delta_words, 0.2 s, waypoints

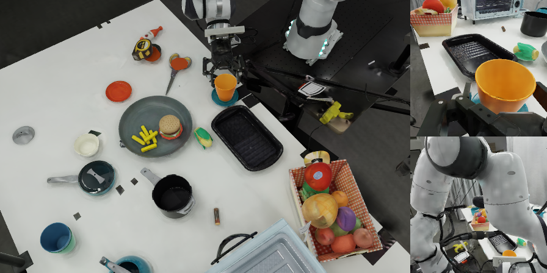R 73 959 771, 10 31 -95, -99 0 -11, 88. Camera 1023, 0 86 50, 100 0 0

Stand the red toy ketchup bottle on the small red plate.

R left 7 up 25 away 52 tipaway 0 close 1
